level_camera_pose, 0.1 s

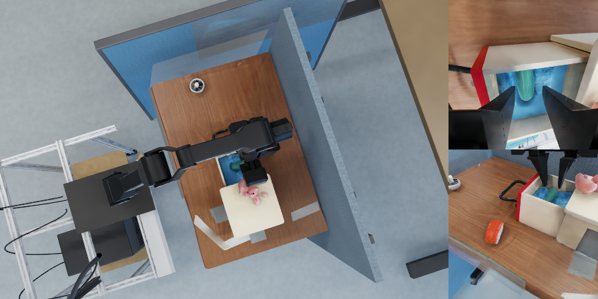R 62 1204 68, -6 96 -26, 27 -24 -93, 31. Camera 1290, 0 100 8, 100 0 0
R516801267494596474527476407031

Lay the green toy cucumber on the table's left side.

R515803267493596473528476407032
